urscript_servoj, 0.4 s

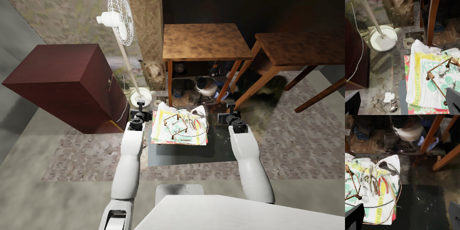R joints 7 -9 -1 98 -1 -40 0, 589 -299 694, 78 -9 -62, 1 -99 15, 89. L joints -5 8 -1 -97 -1 39 0, 609 270 708, 80 6 -59, -3 -99 -14, 89. Torso joints -30. Base. Camera 161 62 1413, 51 1 -86, 0 -100 -1
servoj([0.1155, -0.1650, -0.0102, 1.7081, -0.0117, -0.6999, 0.0011]) # right
rq_move(3) # right
servoj([-0.0801, 0.1324, -0.0169, -1.6995, -0.0104, 0.6874, 0.0001]) # left
rq_move(3) # left
set_torso([-0.030])
set_base([0.000, 0.000, 0.0000])

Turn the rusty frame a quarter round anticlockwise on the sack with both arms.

rq_move(1) # right
set_base([0.019, 0.005, -0.0001])
